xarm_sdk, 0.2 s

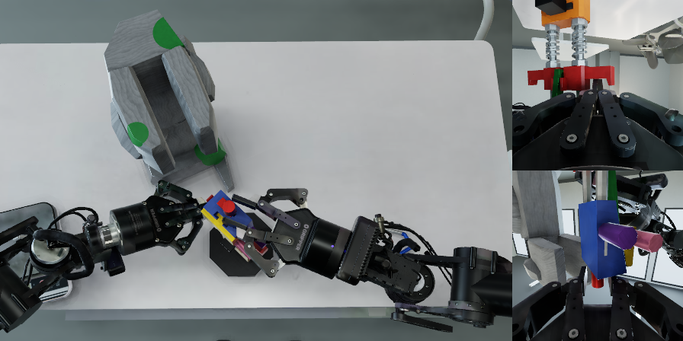R 311 52 375, 36 93 0, -93 36 -1, 33. L 347 95 248, 36 -87 -33, 92 39 -1, 0. Camera 141 18 1183, 28 1 -96, 2 -100 0
right.set_servo_cartesian([311.4, 52.3, 374.6, -57.7, 89.6, 11.1])
right.set_gripper_position(316)
left.set_servo_cartesian([347.0, 95.4, 248.5, -178.8, 70.5, 113.9])
left.set_gripper_position(0)

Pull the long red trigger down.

right.set_servo_cartesian([312.7, 53.8, 379.4, 75.2, 89.9, 140.0])
right.set_gripper_position(317)
left.set_servo_cartesian([347.0, 95.4, 248.5, -178.9, 70.6, 113.8])
